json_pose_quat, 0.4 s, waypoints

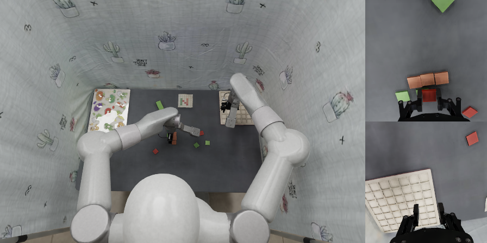R 541 -277 142, 0 0 -100, 15 99 0, 33. L 432 22 34, 0 1 -100, -99 13 0, 23. Camera 64 -27 1223, 36 -1 -93, 0 -100 1
{"right": {"position": [0.541, -0.277, 0.142], "rotation": [0.002, 0.074, 0.997, 0.001], "gripper": 0.033}, "left": {"position": [0.432, 0.022, 0.034], "rotation": [0.005, -0.661, 0.750, 0.002], "gripper": 0.023}}

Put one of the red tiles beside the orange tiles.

{"right": {"gripper": 0.034}, "left": {"position": [0.443, -0.021, 0.026], "rotation": [0.005, -0.697, 0.717, 0.000], "gripper": 0.012}}
